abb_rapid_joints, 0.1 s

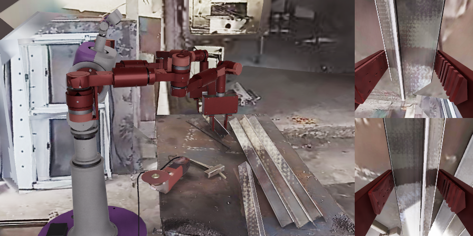R joints 16 103 8 -35 83 94 -50, 630 10 87, 0 -1 -100, 99 14 0, 53. L joints -11 61 -11 -89 -84 98 22, 588 282 85, 1 0 -100, -99 -16 -1, 53. Base. Head 0 54. Camera 317 -1842 816, 6 94 -34, 100 -6 0
T_ROB_R: MoveAbsJ [15.9,103.4,7.6,-35.3,82.7,93.9,-49.9], vmax, fine, tool0;
T_ROB_R: g_MoveTo 53.2;
T_ROB_L: MoveAbsJ [-11.3,60.8,-11.4,-89.5,-84.4,98.3,21.7], vmax, fine, tool0;
T_ROB_L: g_MoveTo 53.1;
Set_base [0.0,0.0,0.0];
Set_head [0.0,53.9];

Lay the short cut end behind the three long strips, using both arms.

T_ROB_R: g_MoveTo 38.1;
T_ROB_L: g_MoveTo 37.7;
Set_base [2.7,-9.4,0.0];
Set_head [0.0,53.8];
